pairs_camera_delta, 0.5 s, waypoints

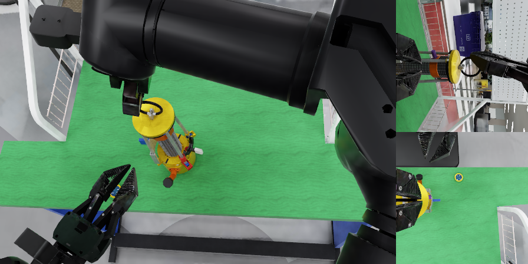R -112 -48 679, -14 37 92, 13 -91 39, 5. L -128 73 719, 51 -77 39, 85 40 -33, 11. Camera 874, -16 -39 -91

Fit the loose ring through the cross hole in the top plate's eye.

R: position x=+0 y=-1 z=-3 rotation rx=+0.9 ry=-6.6 rz=+2.5 grip=-5
